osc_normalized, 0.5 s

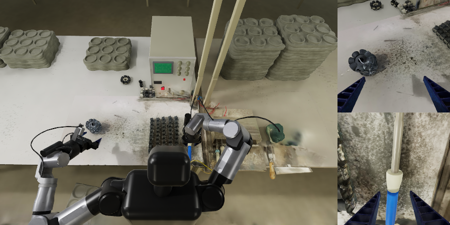R 344 -181 14, -1 0 -100, 3 -100 0, 53. L 337 425 179, 75 -29 -60, -37 -93 0, 103. Camera -109 -15 1203, 51 -1 -86, 0 -100 2

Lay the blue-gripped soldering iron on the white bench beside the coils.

[-0.087, 0.007, 0.583, -0.004, -0.002, -0.002, -0.61, 0.000, 0.000, 0.000, 0.000, 0.000, 0.000, -1.00]
